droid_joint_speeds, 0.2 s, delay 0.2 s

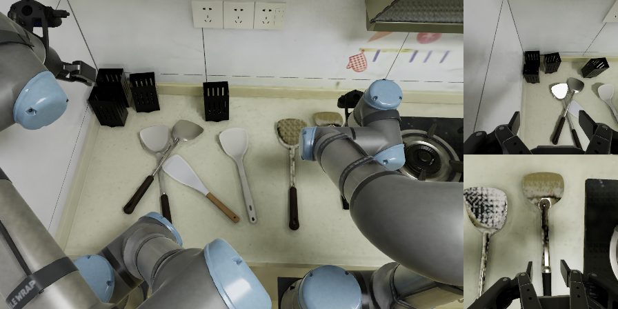R joints -88 -89 -132 -39 90 -3, 439 -364 87, 17 1 -98, 8 -100 0, 47. L joints -45 -54 -111 -85 70 41, 376 313 412, 47 0 -88, 1 -100 1, 88. Camera -157 -55 994, 53 2 -85, 4 -100 0

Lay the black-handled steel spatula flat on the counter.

[0.00, -0.21, 0.00, 0.21, 0.00, 0.00, 0.46, 0.00, 0.00, 0.00, 0.00, 0.00, 0.00, 0.00]
